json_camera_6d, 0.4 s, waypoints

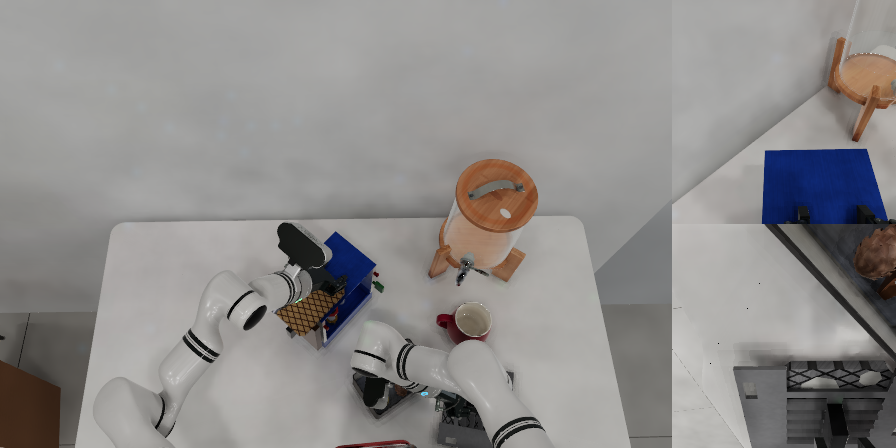R 275 362 1228, 66 43 62, 18 -89 42, 29. L -8 95 1187, 42 -6 91, 74 60 -30, 44. Camera 1328, -1 -44 -90
{"right": {"position": [0.275, 0.362, 1.228], "rotation": [-0.727, 0.171, 0.665, 0.179, -0.888, 0.424], "gripper": 0.029}, "left": {"position": [-0.008, 0.095, 1.187], "rotation": [0.526, -0.796, -0.300, 0.739, 0.602, -0.302], "gripper": 0.044}}

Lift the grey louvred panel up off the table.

{"right": {"position": [0.291, 0.375, 1.245], "rotation": [-0.725, 0.173, 0.666, 0.179, -0.887, 0.425], "gripper": 0.030}, "left": {"position": [-0.008, 0.095, 1.187], "rotation": [0.527, -0.795, -0.300, 0.739, 0.603, -0.301], "gripper": 0.044}}
